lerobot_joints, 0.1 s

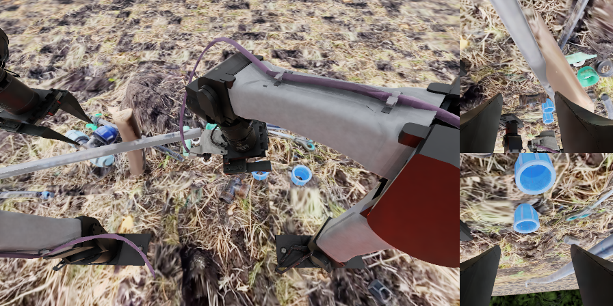R joints 48 97 79 -81 13 -42, 209 -133 399, 7 -27 -96, 100 2 7, 77. L joints 20 87 87 -89 6 -58, 238 304 462, 5 -9 -99, 97 -22 7, 57. Camera -13 -53 818, 48 1 -88, 1 -100 -1
{"right_j1.pos": 47.7, "right_j2.pos": 97.3, "right_j3.pos": 79.3, "right_j4.pos": -80.9, "right_j5.pos": 13.5, "right_j6.pos": -41.7, "right_grip.pos": 88, "left_j1.pos": 19.6, "left_j2.pos": 86.8, "left_j3.pos": 86.6, "left_j4.pos": -88.8, "left_j5.pos": 5.9, "left_j6.pos": -57.8, "left_grip.pos": 65}

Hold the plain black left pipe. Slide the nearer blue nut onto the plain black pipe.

{"right_j1.pos": 54.8, "right_j2.pos": 103.0, "right_j3.pos": 76.7, "right_j4.pos": -77.6, "right_j5.pos": 17.4, "right_j6.pos": -48.9, "right_grip.pos": 87, "left_j1.pos": 22.6, "left_j2.pos": 86.9, "left_j3.pos": 81.0, "left_j4.pos": -86.6, "left_j5.pos": 10.0, "left_j6.pos": -69.8, "left_grip.pos": 57}
